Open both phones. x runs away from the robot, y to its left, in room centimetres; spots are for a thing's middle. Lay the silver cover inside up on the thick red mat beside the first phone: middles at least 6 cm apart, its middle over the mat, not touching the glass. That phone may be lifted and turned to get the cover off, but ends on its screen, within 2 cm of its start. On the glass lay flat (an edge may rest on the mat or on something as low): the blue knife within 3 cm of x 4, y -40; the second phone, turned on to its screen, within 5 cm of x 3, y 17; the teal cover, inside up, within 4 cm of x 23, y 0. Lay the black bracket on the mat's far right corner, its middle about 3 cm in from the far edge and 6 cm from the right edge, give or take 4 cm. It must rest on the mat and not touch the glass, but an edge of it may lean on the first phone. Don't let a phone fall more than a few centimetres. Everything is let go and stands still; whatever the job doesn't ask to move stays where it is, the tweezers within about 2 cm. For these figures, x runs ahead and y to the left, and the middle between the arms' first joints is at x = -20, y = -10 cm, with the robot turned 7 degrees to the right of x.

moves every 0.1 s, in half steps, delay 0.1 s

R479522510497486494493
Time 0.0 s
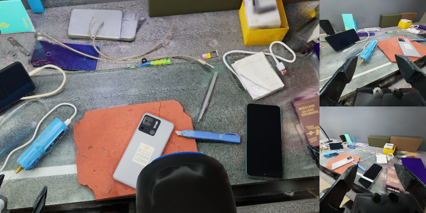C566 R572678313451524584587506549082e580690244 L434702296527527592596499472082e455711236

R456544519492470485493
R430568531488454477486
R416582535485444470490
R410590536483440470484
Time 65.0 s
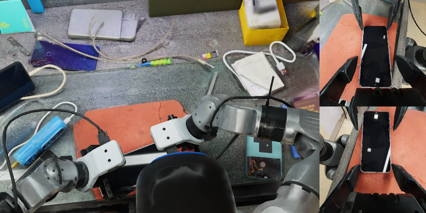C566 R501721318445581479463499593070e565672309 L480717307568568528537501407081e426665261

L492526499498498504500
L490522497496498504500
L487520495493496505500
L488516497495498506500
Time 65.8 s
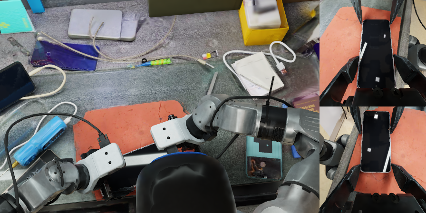C566 R501721318445581479463499593070e565672309 L479721307566569528538500408075e425668262

L494512495496500504460
L494512495
L494510495
L495510493
L495510493
L494510495
L494510495
L494512495
L494510495
L494510495
L495510493
L495510493
L494510495
L494512495
R500496500502500498500 L494512495
R498492500503500494500 L494510495
R500488500505502490500 L495510493
R498484500505500490500 L492512495496498504490
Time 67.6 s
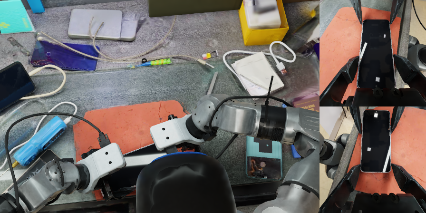C566 R501721318448583479463500593070e565671309 L480721307567569528538500408075e425668262

R498480500505500490500 L490512495495498506490
R494478501505500490500 L490514495495498506490
R492476501507500491500 L489514495495498506490
R490476501507500491500 L489514495495498506490
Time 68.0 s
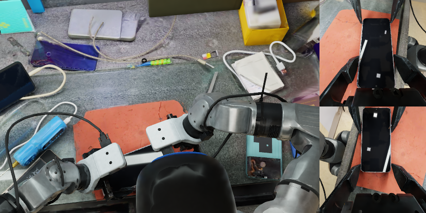C566 R502719317456588482464501593070e562668311 L480720307568568527537500407075e425668262

R490476501507500493500 L489514495495498508490
R490478501507500495500 L487516495493498507490
R490480499504498496500 L489516495495498508490
R490482501504498498500 L489514495495498506490
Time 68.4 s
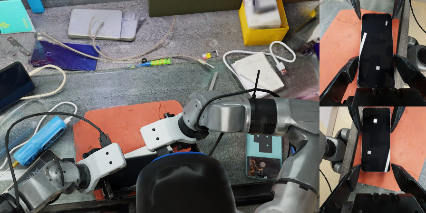C566 R502716317461591484465501594069e559665312 L480720307568568527537500407075e425668262

R490486501 L489514495495498506490
R490490501 L489514495495498506490
R490490501 L489516495495498508490
R490490501 L489516495495498508490
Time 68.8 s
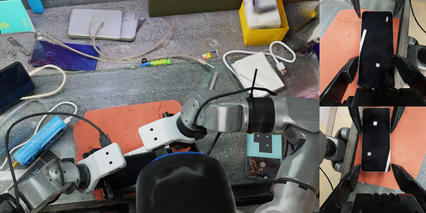C566 R502715317462591485465501594069e558664312 L480720307568568527537500407075e425668262

R490490501 L489516495493498507490
R490492501 L489514495495498506490
R490490501 L489514495495498506490
R492492499 L489514495495498506490
R492492499 L489514495495498506490
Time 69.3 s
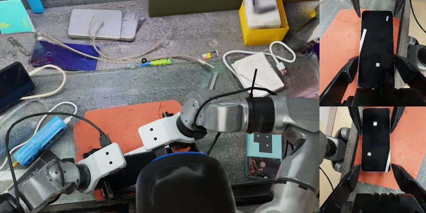C566 R501715317462591485465501594069e558664312 L480720307568568528537500407075e425668262

R492494499 L489514495495498506490
R494496499 L489514495495498506490
R494496499 L489514495495498506490
R492496499 L489514495495498506490
R494496499 L489514495495498506490
R494496499 L489514495495498506490
R494496499 L489514495495498506490
R494496501 L490514495495498506490
R494496501 L490512495495498506490
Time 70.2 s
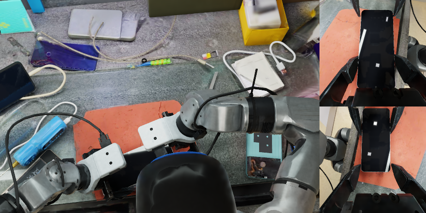C566 R501715317462591485465501594069e558664312 L480721307568568528538501407075e425668262

R492496499 L490512495495498506490
R494496499 L492510495496498504490
R494496499 L492510495496498504490
R494496499 L492510495496498504490
R494496499 L492510495496498504490
R494496499 L492510495496500504490
R494496499 L492508495496500504490
R494496499 L492508495
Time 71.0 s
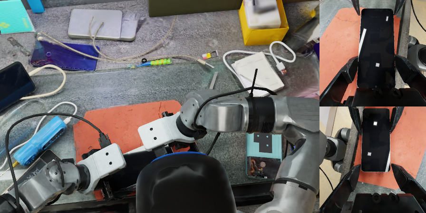C566 R501715317462591485465501594069e558664312 L480721306567569528537501407075e425668262

R494496499 L494508497
R494496499 L494508497
R496498500 L494508497
R496498500 L494508497
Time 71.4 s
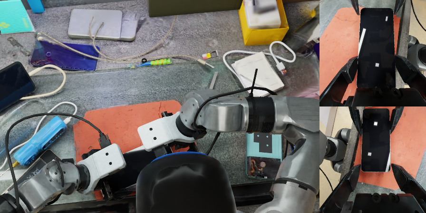C566 R501714317461591485464500593069e558664312 L480721306567569527537501407075e425668262

L494508497
R496498500 L494508497
R496498500 L494508497
L494508497
L494508497
L494508497
L494508497496498504514
L494508497496498504508
L494508497496498504507
L494508499
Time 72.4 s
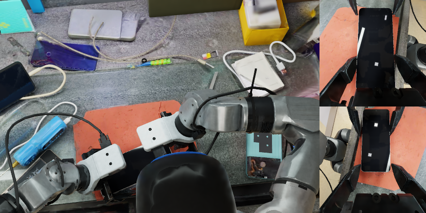C566 R500714317461591485464500593069e558664313 L480721306567569526536500407080e425668262

L494508499
L494508499
L496502500
L496496502500498502500
L498488502
L502480504502500498500
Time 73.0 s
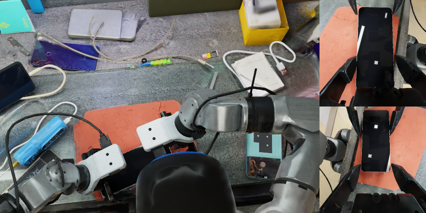C566 R500714317461591485464500593069e558664313 L479721306566571526537500407081e425667262

L508474505
L511468507507504495500
L517466508509504493500
R504502498 L517468508509504493500
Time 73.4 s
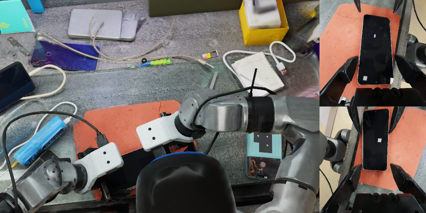C566 R500714317460591485463499593064e558664313 L478719306564572526539499408081e426665261

R504502498 L517474508507504493500
L515478508507504495500
L513482507507504495500
L513484505507504495500
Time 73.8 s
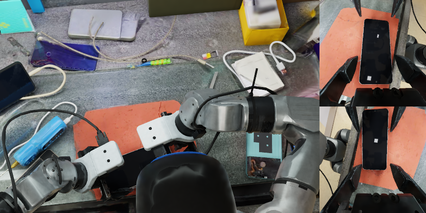C566 R500714318460591485464499593064e558664312 L478718306565572527539500408081e426664261

L513484507507504495500
L513484507507504495500
L513484507507504495500
L511486505507504495500
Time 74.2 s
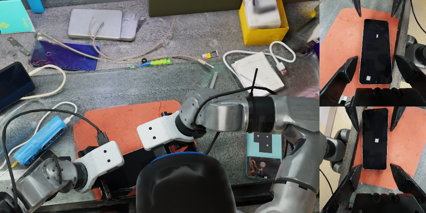C566 R500714318461591485464499593064e558664312 L479718306565571527538500408081e426664261

L511484507507504495500
L511486505505502494500
L508490505
L508490505
L508490505
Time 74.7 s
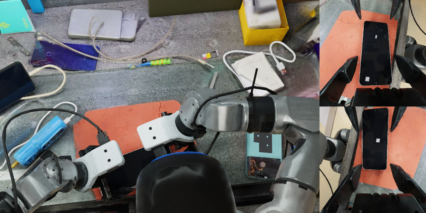C566 R500714318461591485464499593064e558664312 L479717306566571527538500407081e426664261

L508490505
L508492505
L508492505504502496500
L506492503
L506492503
L504494502
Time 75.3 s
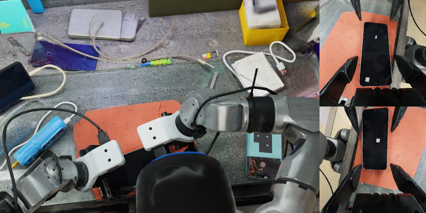C566 R501714318461591485464500593064e558664312 L480717306566570527538500407081e426664261

L504494502
L504494502
L504496502
L504496502
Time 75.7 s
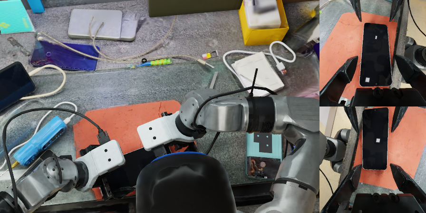C566 R501714318461591485464500593064e558664312 L480716306567569527537500407081e426665261

L504496502
L504496502
L504496502
L502496502
L502496502
L502496502
L502502502
L502508502
L502514502
L502518502
L500512502
L498508500
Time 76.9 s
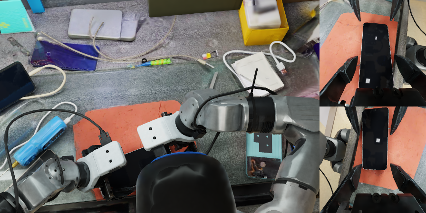C566 R501714318461591485464500593064e558664312 L481718307568569527537501407081e426666262

L496506500500500502460
L498504500500500500460
L498502500500500500460
L500502500498498500460
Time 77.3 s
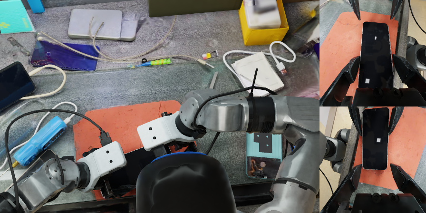C566 R501714318461591485464500593064e558664312 L480719307567569527536501407070e425667262

L500502498498500500460
hold
hold
hold
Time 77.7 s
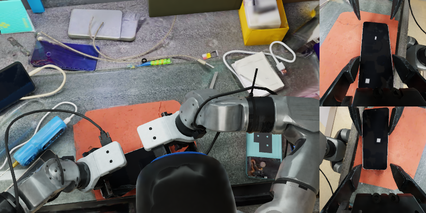C566 R501714318461591485464500593064e558664312 L480719307567569527536501407070e425667262

hold
R500500500500500500519
R500500500500500500519
R500500500500500500511
hold
